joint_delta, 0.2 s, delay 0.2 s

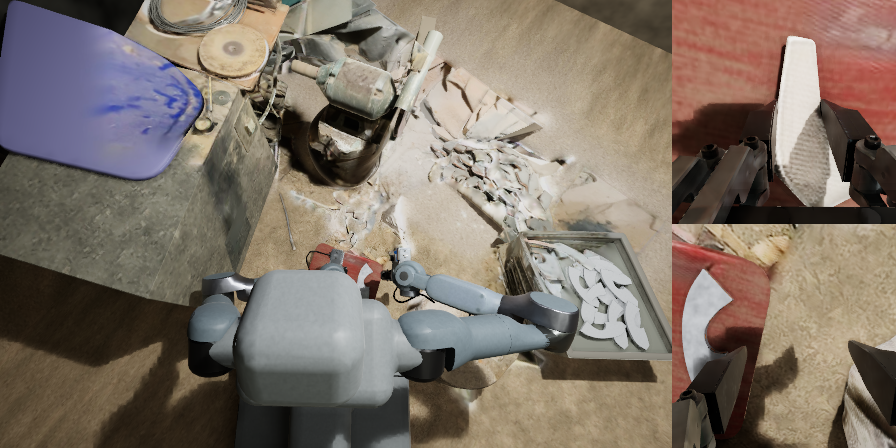R joints -36 17 -50 128 111 -17 59, 221 -253 171, 14 -1 -99, -1 -100 1, 68. L joints 41 -69 52 -96 -93 18 -73, 267 -34 64, 27 -5 -96, -17 -99 0, 28. Camera 40 -45 1421, 30 1 -96, 2 -100 -1

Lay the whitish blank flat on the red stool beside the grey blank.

R500500500500500500500499 L502498502507504499505472
